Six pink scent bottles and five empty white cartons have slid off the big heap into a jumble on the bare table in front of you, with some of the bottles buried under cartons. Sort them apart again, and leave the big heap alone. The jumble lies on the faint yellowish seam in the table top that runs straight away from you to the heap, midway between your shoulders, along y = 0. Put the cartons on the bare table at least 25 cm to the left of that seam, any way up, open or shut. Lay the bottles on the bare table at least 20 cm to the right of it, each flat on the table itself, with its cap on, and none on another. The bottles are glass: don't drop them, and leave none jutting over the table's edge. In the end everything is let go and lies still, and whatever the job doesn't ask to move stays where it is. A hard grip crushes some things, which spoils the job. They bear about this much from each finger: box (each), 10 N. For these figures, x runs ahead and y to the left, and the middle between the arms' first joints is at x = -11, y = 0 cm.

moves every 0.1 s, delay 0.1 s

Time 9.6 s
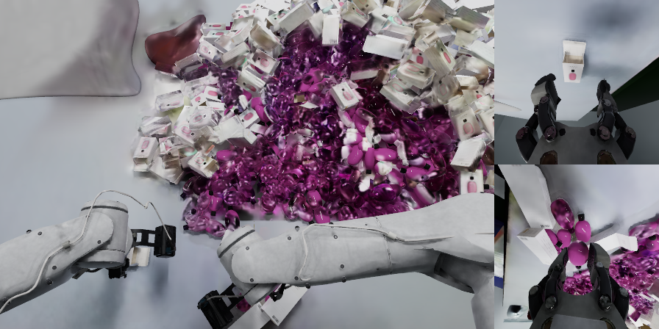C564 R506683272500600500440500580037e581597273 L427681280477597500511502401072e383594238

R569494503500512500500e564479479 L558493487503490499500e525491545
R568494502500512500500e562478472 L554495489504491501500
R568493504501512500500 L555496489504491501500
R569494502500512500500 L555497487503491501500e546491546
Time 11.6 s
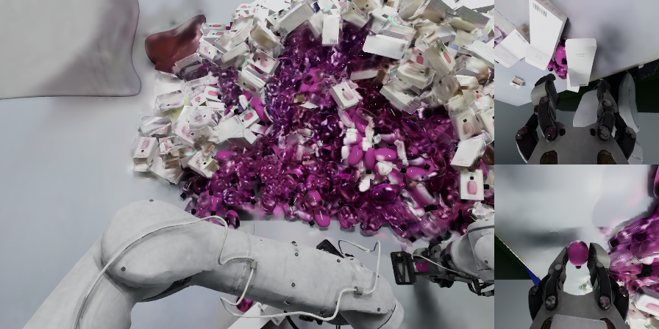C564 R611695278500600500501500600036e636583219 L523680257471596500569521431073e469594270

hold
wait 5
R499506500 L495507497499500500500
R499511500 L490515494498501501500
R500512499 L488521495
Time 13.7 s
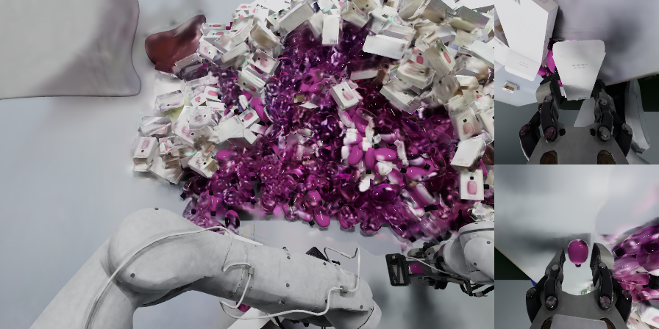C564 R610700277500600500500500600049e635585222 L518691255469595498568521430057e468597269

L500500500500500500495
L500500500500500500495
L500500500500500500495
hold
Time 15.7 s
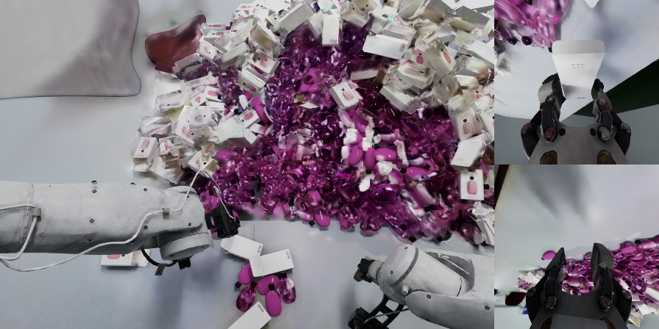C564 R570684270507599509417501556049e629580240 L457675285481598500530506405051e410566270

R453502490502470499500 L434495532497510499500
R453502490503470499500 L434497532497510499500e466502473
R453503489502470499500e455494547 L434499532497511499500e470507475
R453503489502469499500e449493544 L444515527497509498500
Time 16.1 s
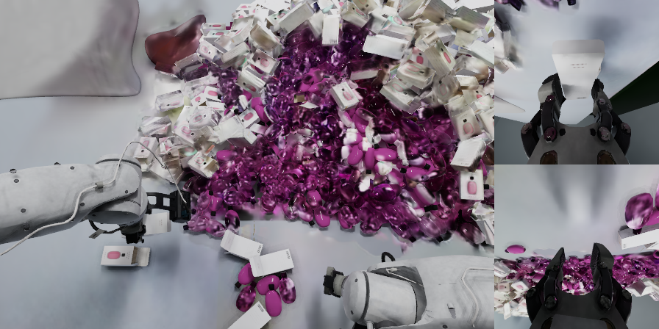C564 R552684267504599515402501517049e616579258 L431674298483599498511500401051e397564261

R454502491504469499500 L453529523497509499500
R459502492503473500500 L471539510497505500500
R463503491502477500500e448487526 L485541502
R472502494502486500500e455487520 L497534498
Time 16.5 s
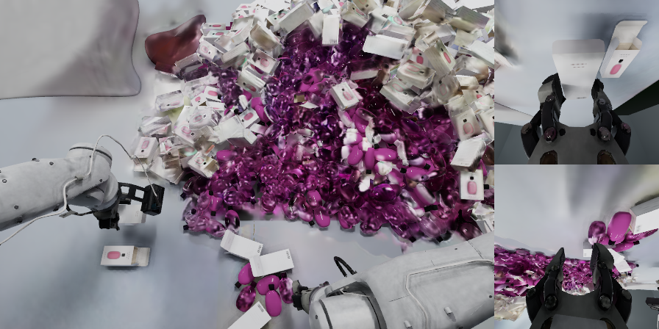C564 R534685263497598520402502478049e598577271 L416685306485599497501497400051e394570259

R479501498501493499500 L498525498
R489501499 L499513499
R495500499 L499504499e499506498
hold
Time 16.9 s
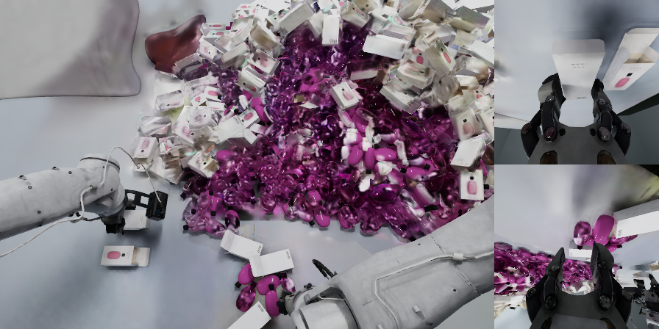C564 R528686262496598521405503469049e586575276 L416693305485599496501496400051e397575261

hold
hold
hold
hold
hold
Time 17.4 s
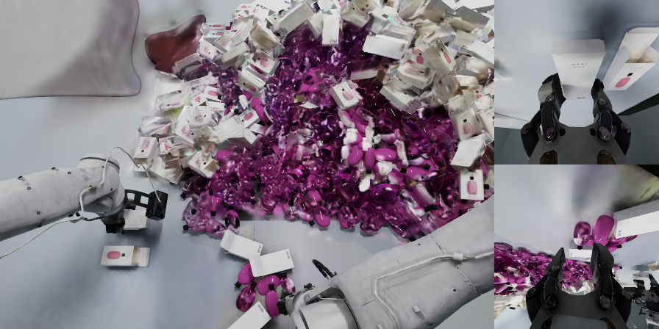C564 R528686262496598520405503469049e586575276 L415693306485599496501497400051e396576261

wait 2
R499502500500501501493 L500502500
R499505500500502501493 L500504500
R499507500500503500495e486497504 L500505500
R500507500500504500500e482493505 L502504501
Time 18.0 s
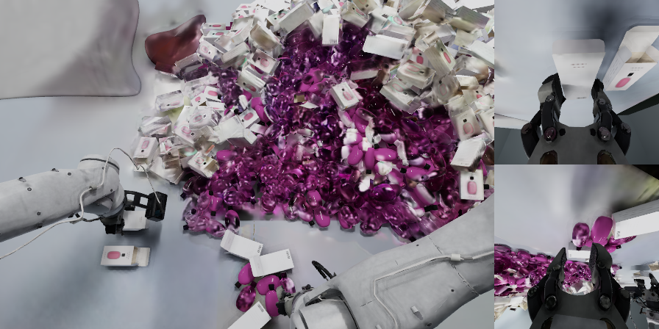C564 R527687261496598520404502471043e586576276 L415694305484599496501496400051e396576261

R500506502501503500500 L502504501
R501507502 L502504502
R500505501e483491503 L501503501
R500504501500501500500e478486504 L501504501
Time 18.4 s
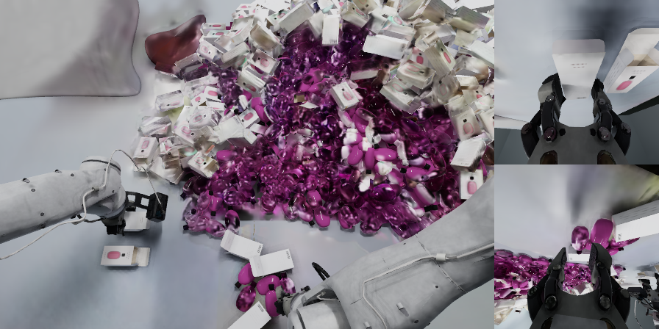C564 R527690261496598520403501475042e581575277 L415695305484599496501496400051e397577261

R502503505 L501506501
R502503504 L502506501
R501504503e486493501 L502503501501500500516
R500505502e483493502 L501501501501500500516
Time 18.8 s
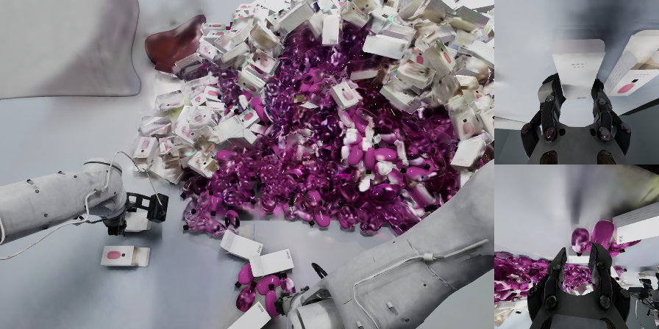C564 R527691261496598520403501475042e576572278 L415697305484599496501497400053e397578261

R501505504501501499500 L501500501500500500511
R501505504
R500506503
R500506502e491500501
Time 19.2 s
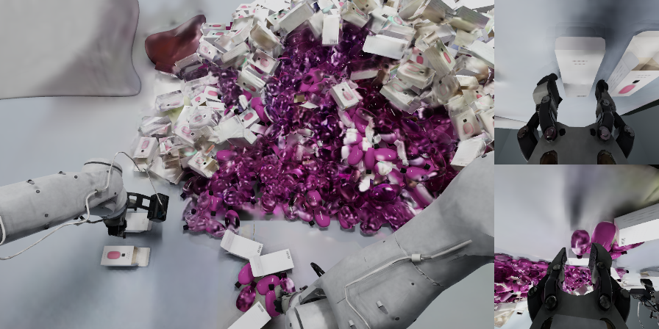C564 R527693262496598520403501476042e572571279 L415697305484599497501497400066e397578261

R500506501e490500501
R501506502
R501506503501501500500
R500506502
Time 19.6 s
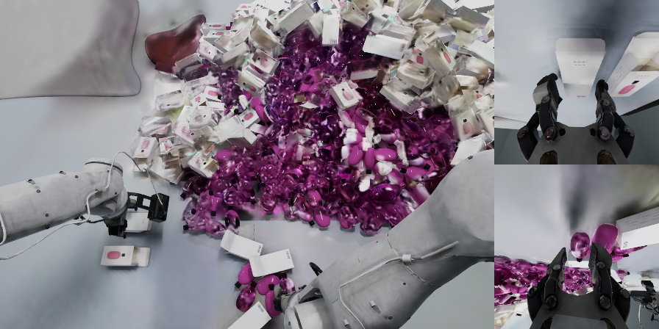C564 R526695262496598521403501477042e569572279 L415697306484599497501497400066e398578261

R500506501
R500506501
R500506502500501500500
R500506502
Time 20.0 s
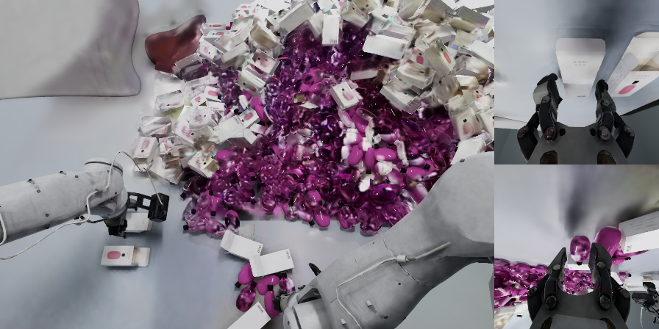C564 R526698262496598521403501477042e569574279 L415697306484599497501497400066e398578261

R500506502
R501506501
R501504501500501500488
R501502501500501500488
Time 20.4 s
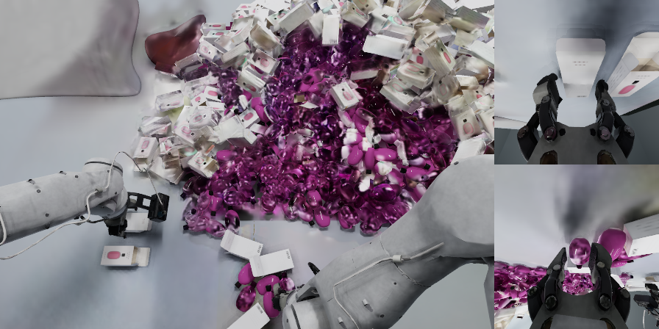C564 R526700263497598521402501478040e569576279 L415697306484599497501497400066e398578261

R500501501500500500492
R500501501500500500494
R500500501500500500494
R500500501500500500494
R500500501500500500504
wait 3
R501490500 L502489500
R501479499 L504477500
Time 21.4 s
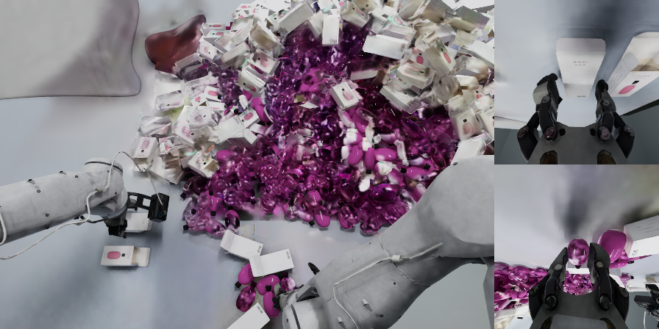C564 R526699263497598520402501478037e569575279 L416697305484599496501497400066e397577261

R507474497499511500500 L513464501501499500500
R514474496498522500500 L521458500
R519479494496530501500 L542464497501498499500
R520484494495534502500 L556474492502496500500
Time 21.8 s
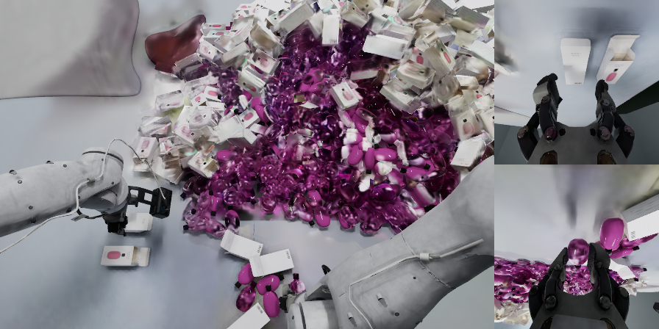C564 R531691260502598518400502500037e576571278 L422684304484599496504496400066e396572261

R523488495495535502500 L568487488501497500500e520507516
R524490495496535502500 L570495486501498500500e525516518
R525493495496535503500e547506482 L571501483500497500500
R525494494496535504500e551508476 L571501482500497500500
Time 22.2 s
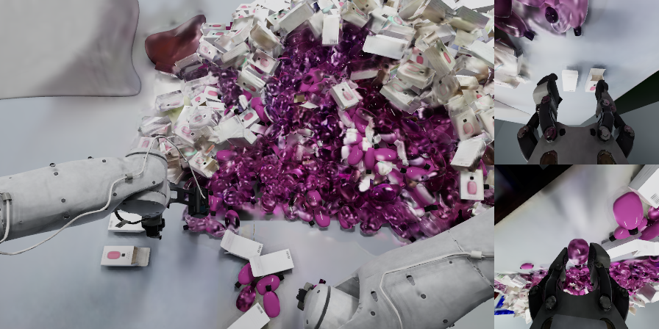C564 R541686258506599509412501548037e592571274 L447679300483598497510498401066e405573267

R526496492496536504500 L570500484501498500500
R526496492497536504500 L569500485501497501500
R528498492497536505500 L569501484500497501500
R528499493498536505500 L570501484500497500500
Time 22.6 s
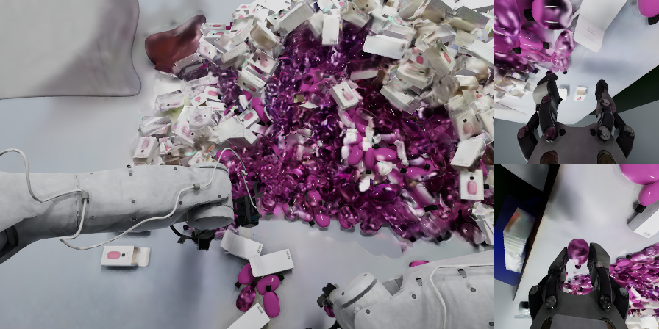C564 R551685255502600501447500585037e611573262 L474679294481598497515499401066e423578275

R527502493498536505500 L569501485501496500500
R526504493499536505500e542514442 L569500485501496501500
R524514493500525504500e530517454 L568501484500496501500
R521524492500514502500 L567502485500496500500e564506492
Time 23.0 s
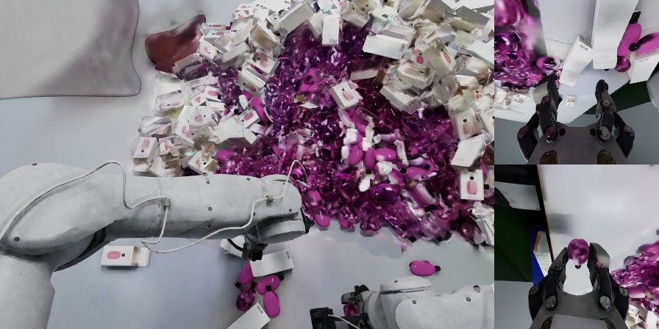C564 R561686253495600501492499600037e626576246 L502679288480598496521501402066e445583277

R513526494499505500500 L557506487501496500500e557505489
R506524497 L547508492502497501500
R500514499 L532512494
R500505500e500505499 L523514495
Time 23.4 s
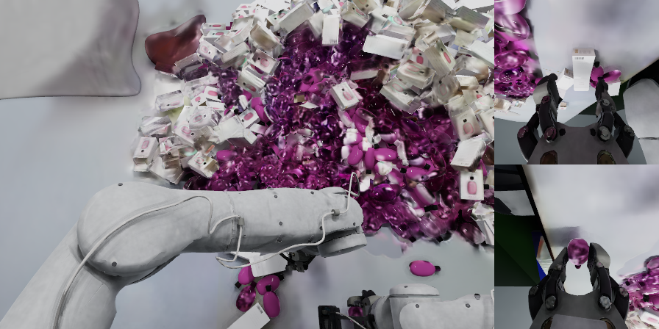C564 R566695251494600500500500600037e628580242 L523681283480598496525501403066e466586273

Re502503495 L509509498
L503503499
hold
hold
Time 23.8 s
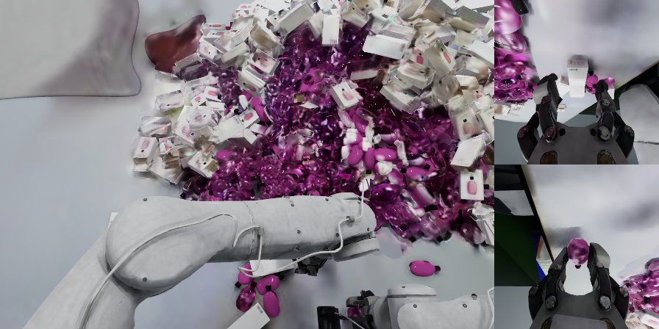C564 R565696251494600500500500600037e628581242 L528684282480598496526501403066e472590271

hold
R501505501 L498508501
R501509501 L496516500
R500510500 L495522498
R499509500 L495524497
R499505500500500501514 L495522498
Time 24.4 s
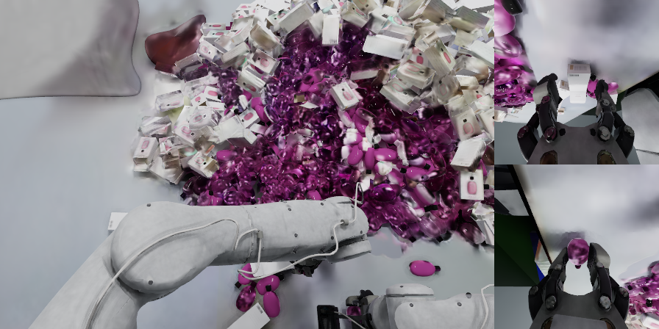C564 R566699251495600500500500600037e627582243 L526690282480598496526501403066e472592270

R499502499500500501513 L495519498
R500500499500500500510 L497514499500501500495
L498510498500501500495
L499505499500500500495
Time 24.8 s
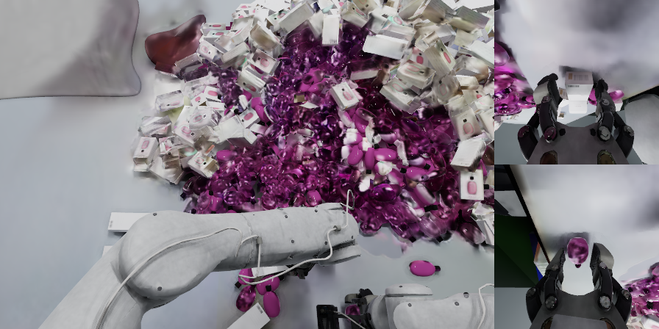C564 R566700251494600501500499600049e627583243 L524697281480598496526501403064e472596268

L500502499500500500495
L500501500500500500495
L501500500500500500495
L500500500500500500495
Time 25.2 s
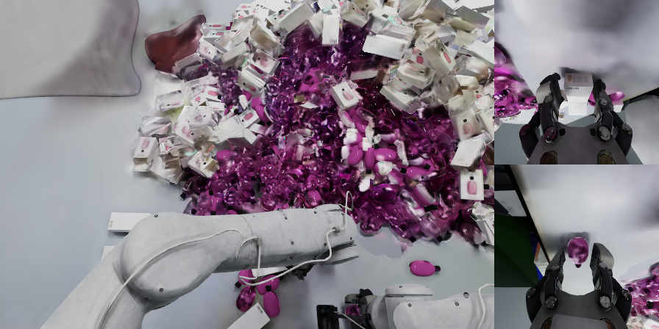C564 R566700251494600501500499600049e627583243 L524698281480598496526501403057e472597268

L500500500500501500495
L500500500500501500495
L500500500500500500495
hold
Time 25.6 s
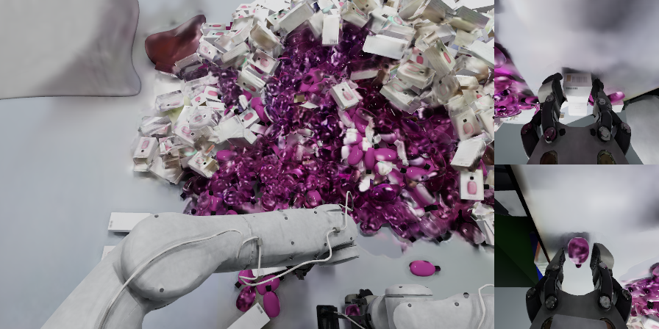C564 R566700251494600501500499600049e627583243 L524698281480598496525501403051e472597268

hold
R500493500 L501490500
R500485500 L502479500
R499475502 L493466500500501500500
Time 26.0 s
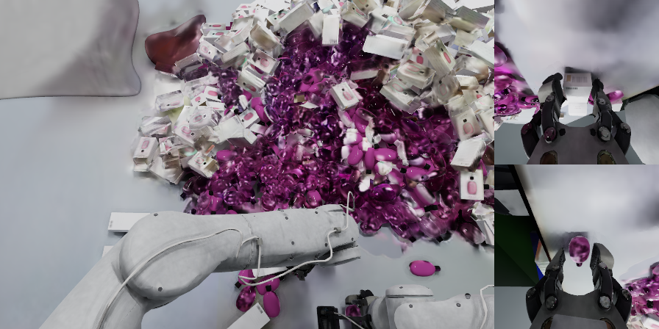C564 R566698251494600500500500600049e628582242 L525696281480598496525501403051e471595269

R499470503 L483460499
R486468505501490500506 L460467495500503500500
R475469507501480500506 L443478490500505499500
R463478509501474500500e479497537 L432489488500505500500
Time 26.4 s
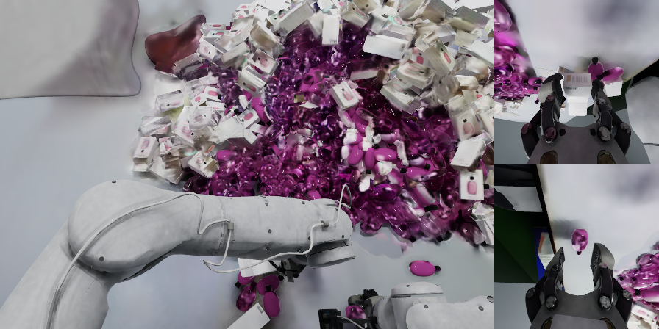C564 R563687250495600499491501600052e629579241 L514683279480598497522501403051e459586275

R458488510501474500500e469503546 L430495487500505500500
R453497508501473500500 L429497486499505500500
R454501508501473499500 L429497485499505500500e443477496
R454503507501473499500 L429497485500505500500e444477491
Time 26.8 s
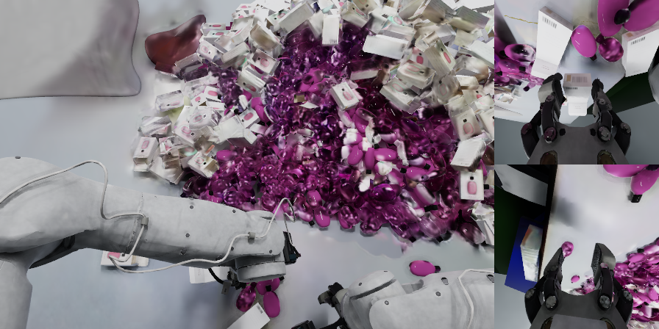C564 R547683253496600498455500589054e616578258 L487681274481598498515501401051e434578277

R454503508501473500500e454511533 L428497485500505501500
R454503508501473500500e455512527 L429498485499504501500
R454504508501474500500 L430498485499504500500
R453504507501474500500 L429498485499503500500e438488462
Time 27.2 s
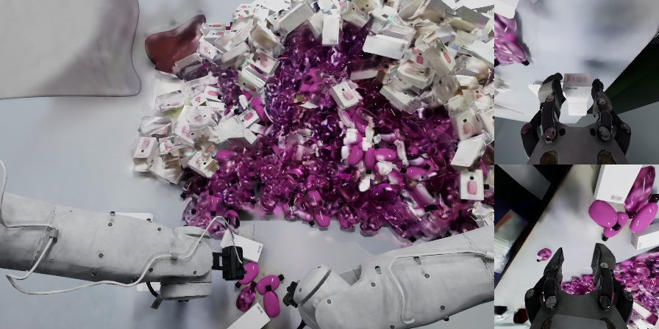C564 R529684256499600498425500566054e597582271 L459681268480598500508501400051e411570270

R453503508501474500500 L429498484499503501500e437491452
R455503508502475500500 L434503483499503501500
R456503508502476500500 L438508484499502500500
R462502505501479500500 L455520488
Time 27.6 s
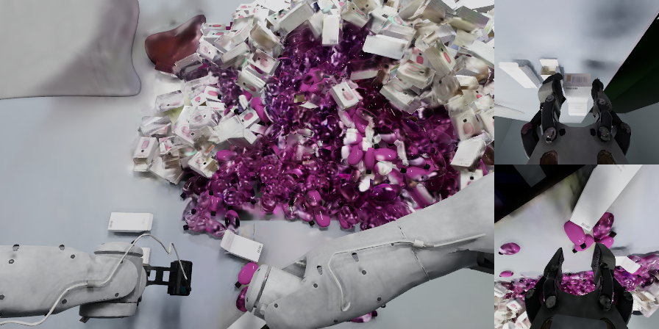C564 R512686258500600499406500534054e578583277 L432681263480598501501501400051e390567255

R467502505501482500500 L470529492
R475502504500490500500e468488503 L486528496e498517499
R480501503500496501500e470482502 L493523497e501517502
R491499506 L499513499
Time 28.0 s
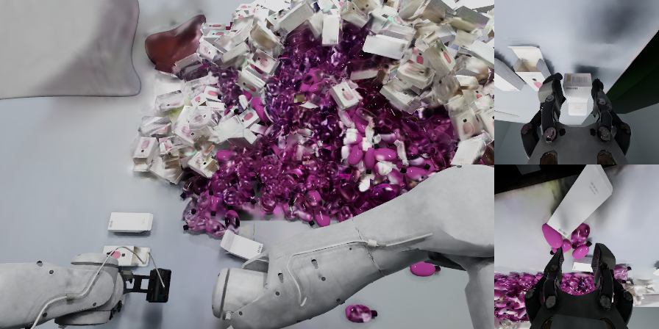C564 R500687259500600499401500514054e566583279 L422691261480598500501500400051e385570249

R498499505 L500505500
L500500501
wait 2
R500508502 L500505501
R500515501500499500500 L500510501
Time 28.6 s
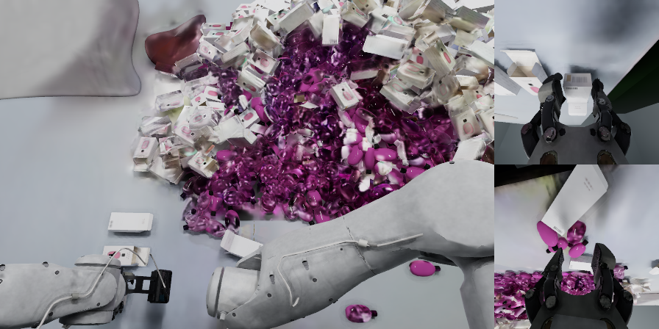C564 R498687260499600500401499513054e562580279 L422693260480598500501500400051e386572249

R501522499e484501499 L500510500
R500524499500499499500e480499499 L500509500
R502521503 L500505500501501500516
R501518502 L500502500501501500516
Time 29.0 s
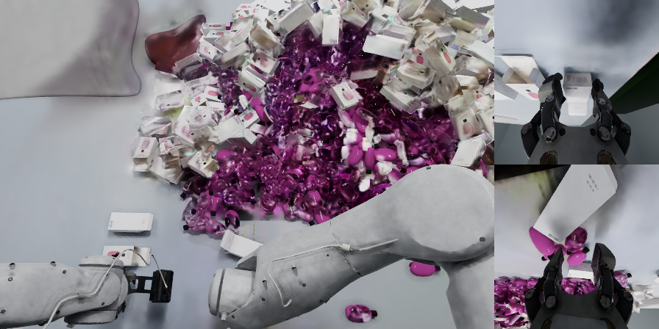C564 R498695261500600500401500512054e558582278 L422697261480598500501500400053e387574251

R500515499 L500500499500500500511
R500511499e488497499
R500506498499500500476e490494499
R501501501500499500476
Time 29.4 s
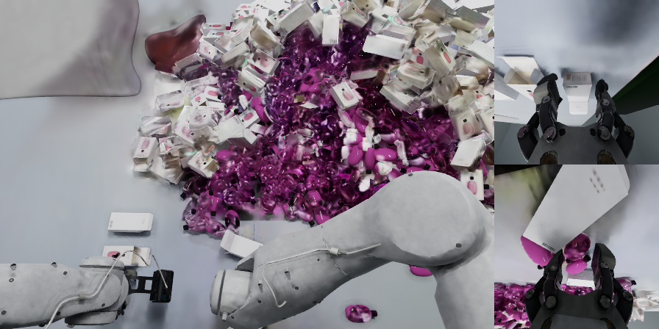C564 R498700260500600500401500512051e555584278 L422697261480598501501501400066e387574251

R500500502500500500483
R501500501500500500483
R501500501500500500483
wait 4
R500494500
R500487500
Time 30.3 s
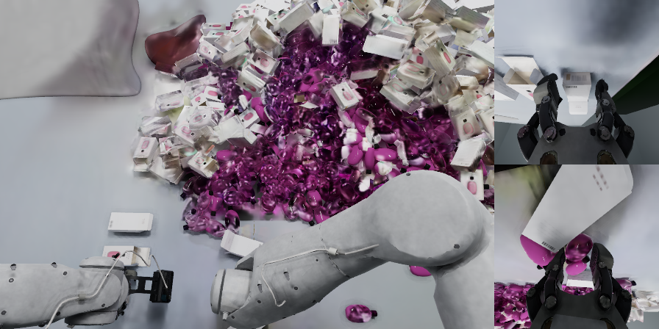C564 R498700261500600500401500511047e554582278 L422697261480598501501501400066e387574251

R499483500
R498483501
R498490501e495486500
R498496500e494491499
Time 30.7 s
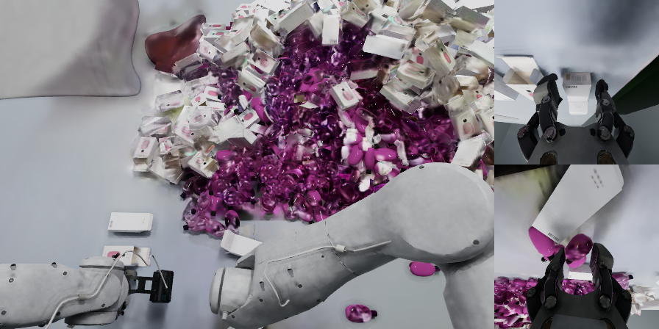C564 R499695261500600500401500511047e555579278 L422697261480598501501501400066e387574251

hold
hold
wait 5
R500489500 L502490500
R500478500 L504480500
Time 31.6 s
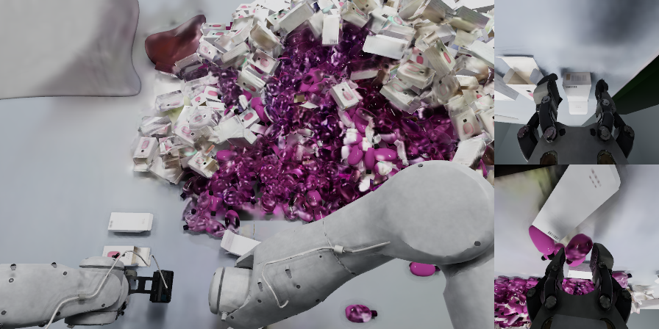C564 R498694261500600500401500511047e555576278 L422696260480598500501501400066e387573251

R514471507501509500490 L513469501500498499500
R528470513501518500490 L519462501501496499500
R545480518500527500490 L538467499502492497500
R554489521500533501490 L553475496502488495500e510507513
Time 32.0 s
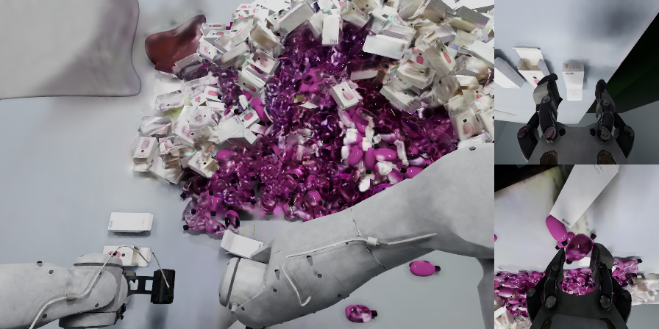C564 R506684263500600500404500529047e564568278 L428685259481598498507500400066e386570249

R562497522500536500490 L564489492501488494500e520520525
R562499521500536499490 L567499490501487494500
R562500521500536499490 L568504488501487494500
R561500521500536500490e563504476 L566505489501487495500
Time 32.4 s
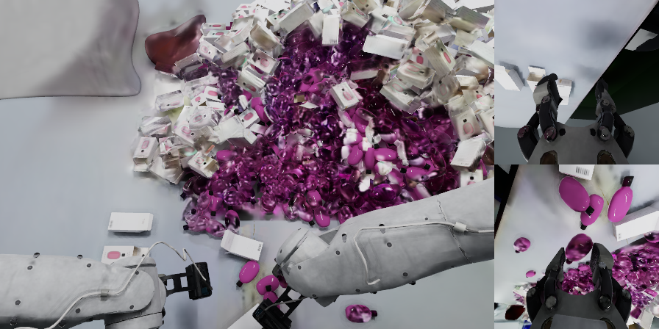C564 R529682272500600500430500571047e586564275 L452681255488599497527501404066e394576258

R562501521500536500490e562507470 L566505488501487495500
R561501520500537500490 L567505488502487495500
R559506520500536500490 L565505488502487495500
R558511521500535500490 L563505487502487495500e544538508
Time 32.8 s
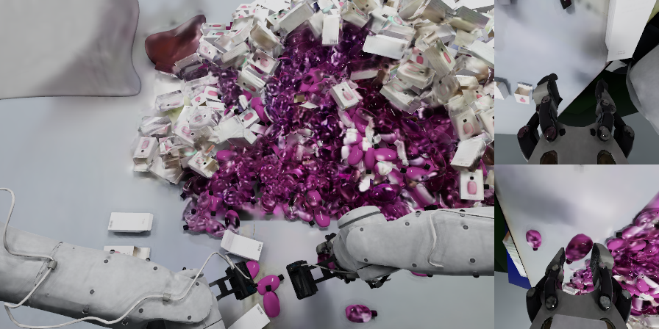C564 R553683280500600500473500596047e608566264 L477683251495600498547501411066e411589268

R544522515500523500490e525519480 L555504489502489496500e539534503
R529530510500510500490e512523491 L548504490501491496500
R512530501499503501490 L536503494501494498500
R505525499 L528502496501497499500
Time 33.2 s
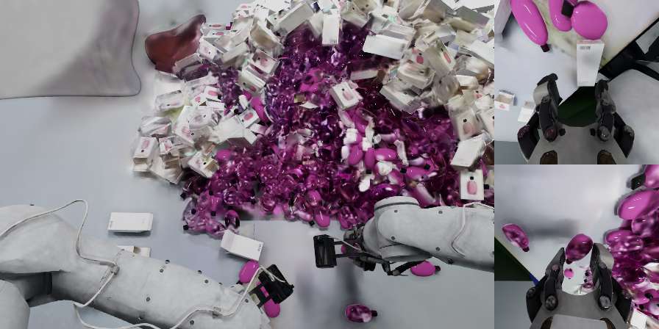C564 R568691286500600501500499600047e616571258 L497685247499600500559500420066e425600270

R501514499 L515500498
R500505499 L506500500
hold
L502499501
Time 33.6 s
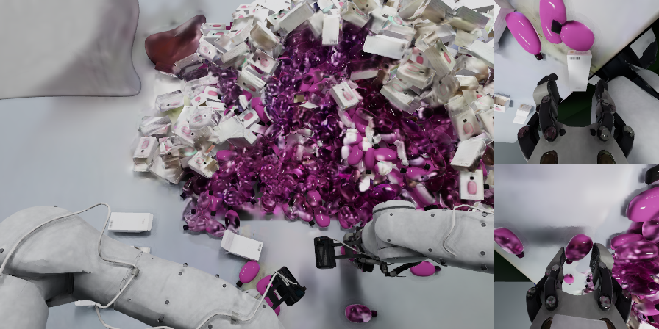C564 R569696286500600500500500600047e615574259 L502685246500600501561501421066e431602270

L502499501
L502499501
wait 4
R500506500 L500508500
R500511500 L500515499500501499500
R501511499 L499522497
R501509500 L498525497
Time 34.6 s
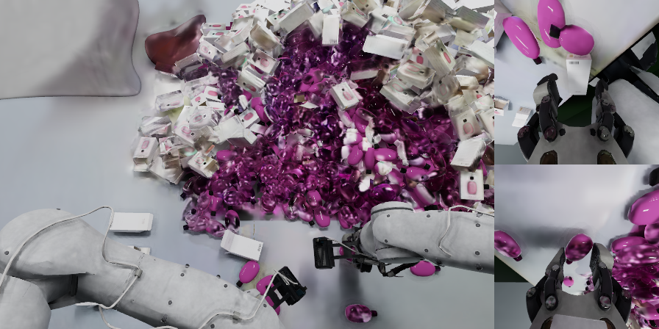C564 R569698286500600500500500600047e615575260 L503688246501600501560500420066e431604269

R500505500500500499514 L498523498
R500502500500500499513 L499520497
R500500500500500500511 L500514497499501500495
L499511498499501500495
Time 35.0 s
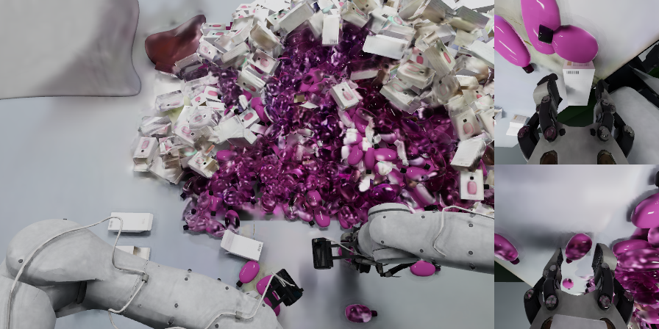C564 R569700286500600500500500600058e614577261 L503696245501600500560500420065e431608267

L499506499500500500495e497509494
L499503499500500500495e498508494
L499501497499500500495
L499501499500500500495
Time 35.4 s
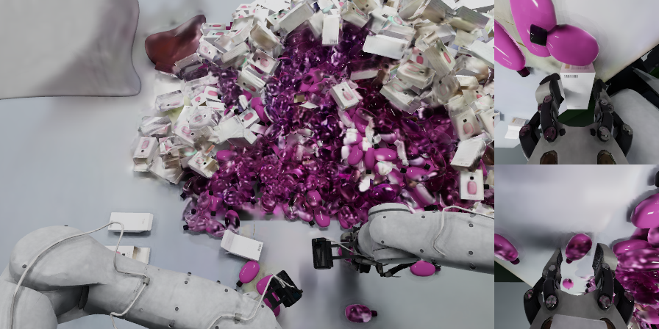C564 R569700286500600500500500600059e614577260 L503698245501600500560500420058e430611265

L499501500500500500495
L499501500500500500495
L499501500500500500495
L500500500500500500495
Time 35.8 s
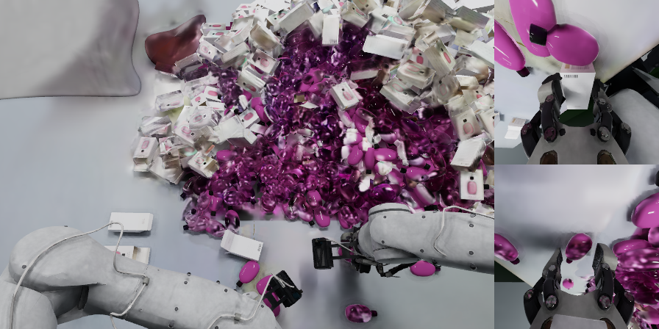C564 R569700286500600500500500600059e614577260 L503699245501600500560500420052e430611265

hold
hold
R500493499 L499489500
R500486499 L499478500500500500508
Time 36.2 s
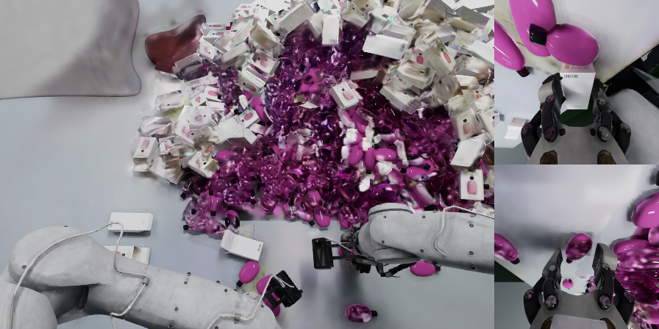C564 R569700286500600500500500600059e614576260 L502698245501600500560500420051e430610265

R499477500 L486469505500502500500
R498473501 L472467510500504500500
R491471498500492500500 L452474517500506500500
R486472494500483500500 L441481520501508500500
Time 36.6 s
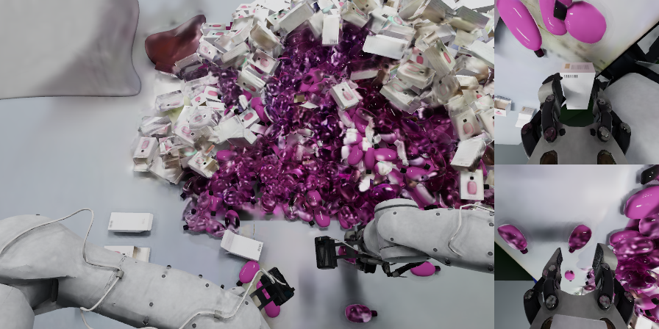C564 R568691285500600500498500600059e616572258 L494688247501600499556499417051e421602267

R479478490500477500500e499492500 L432488522501508501500
R475484488499476500500e495497505 L432490521501509500500
R470491486499476500500 L430491522501508500500e438467457
R470496485499475500500 L430491521500508501500e444470449
